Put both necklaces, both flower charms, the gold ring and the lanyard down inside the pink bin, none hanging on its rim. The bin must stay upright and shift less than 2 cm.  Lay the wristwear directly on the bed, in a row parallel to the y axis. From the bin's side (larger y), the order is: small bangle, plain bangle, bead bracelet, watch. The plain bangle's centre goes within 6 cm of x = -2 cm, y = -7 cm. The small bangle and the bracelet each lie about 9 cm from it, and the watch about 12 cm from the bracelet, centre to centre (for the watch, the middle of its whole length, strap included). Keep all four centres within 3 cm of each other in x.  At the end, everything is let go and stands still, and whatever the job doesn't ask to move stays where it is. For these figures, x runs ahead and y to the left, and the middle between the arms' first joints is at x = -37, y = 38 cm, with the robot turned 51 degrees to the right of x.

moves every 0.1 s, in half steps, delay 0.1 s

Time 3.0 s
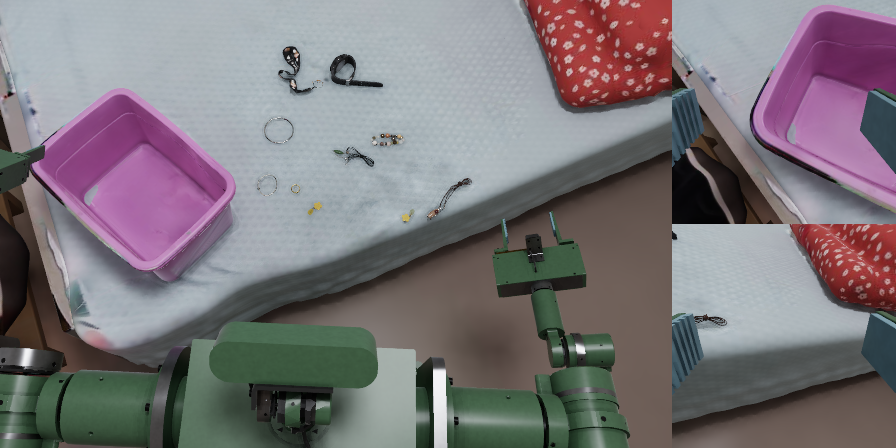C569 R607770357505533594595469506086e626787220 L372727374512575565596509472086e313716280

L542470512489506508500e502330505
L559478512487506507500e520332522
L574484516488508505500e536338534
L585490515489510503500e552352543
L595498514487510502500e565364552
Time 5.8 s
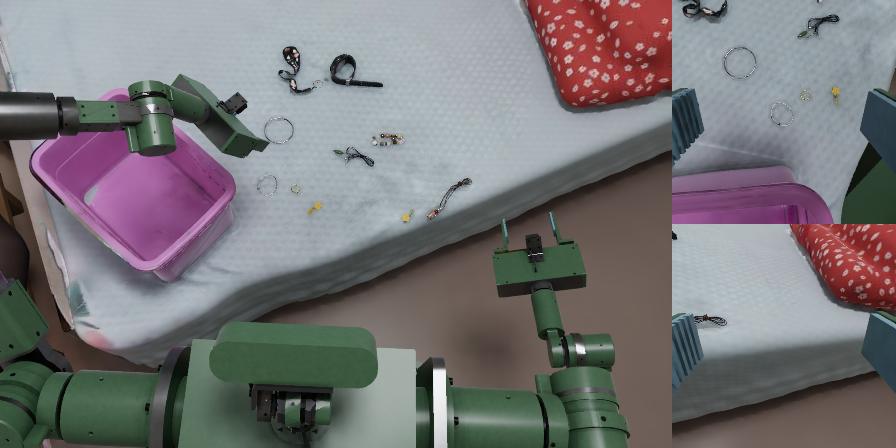C569 R607770357505533594595469506086e626787220 L473744391537588530565498424086e378645337

L611562530501540494500
L607570530501538494500
L604576528501538494500
L600582526500536496500
L598586525500534496500
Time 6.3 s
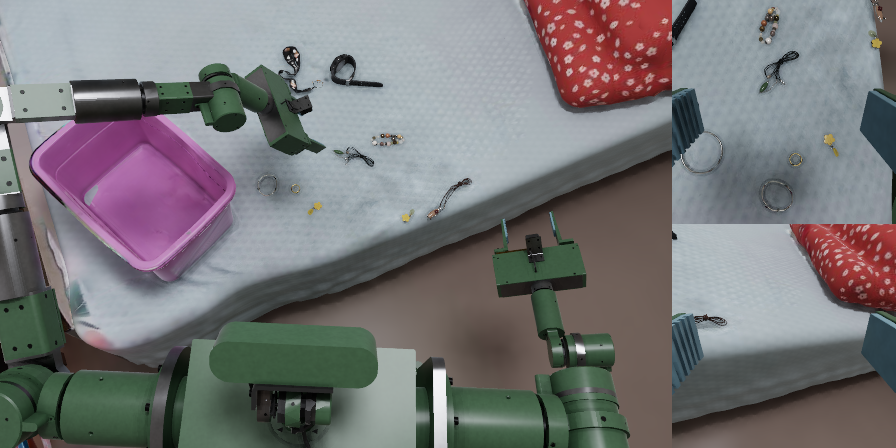C569 R607770357505533594595469506086e626787220 L503760401551585516532499405086e394672355

L593592522500532496500
L588596519500528496500
L578598516498522495500
L570598518499518497500
L549582507498510499500
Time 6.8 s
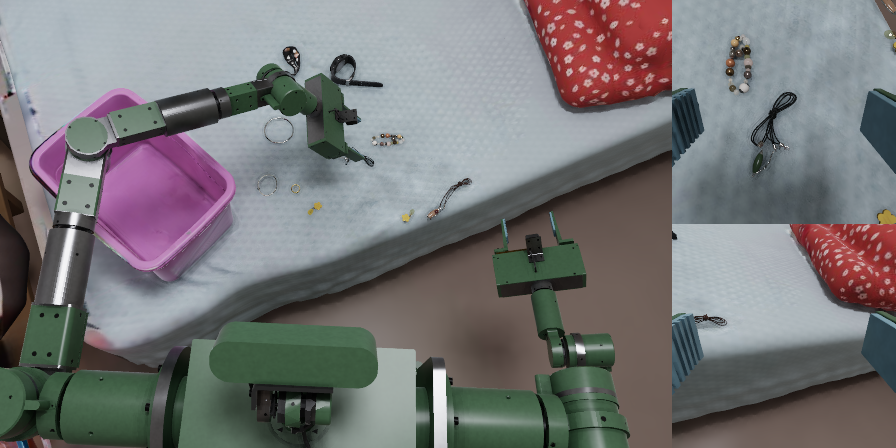C569 R607770357505533594595469506086e626787220 L525784409557582503505500400086e416703361

L531562501
L513532501
L504510497
hold
hold
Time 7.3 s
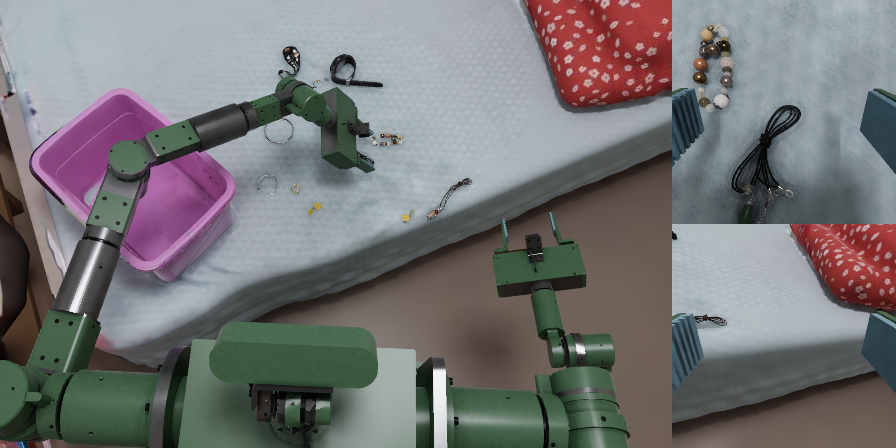C569 R607770357505533594595469506086e626787220 L531796408557582500502498400086e427716358

L497524505500514500467
L491548511500526500467
L495548504498512499483
L502542497
L501524498
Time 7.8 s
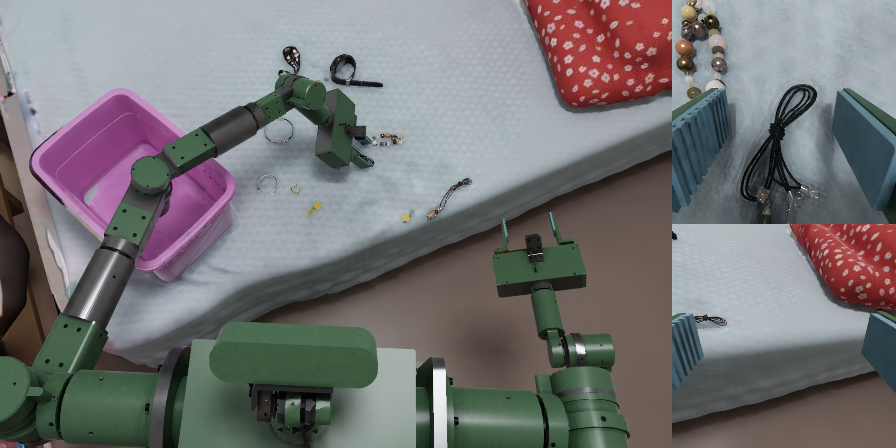C569 R607770357505533594595469506086e626787220 L530804410557582494491499400055e434723355

L501512498
L501506498
hold
hold
hold
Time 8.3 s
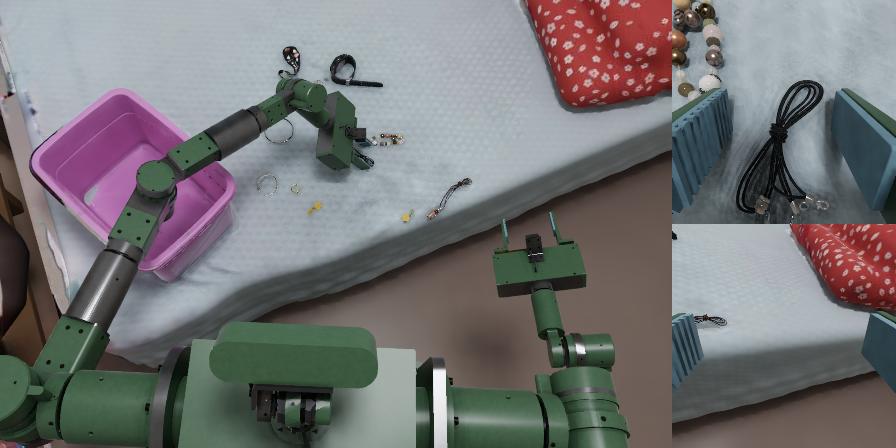C569 R607770357505533594595469506086e626787220 L530806411557582495491499400054e435725354

L500502496
L500504491
L498502495
hold
hold
hold
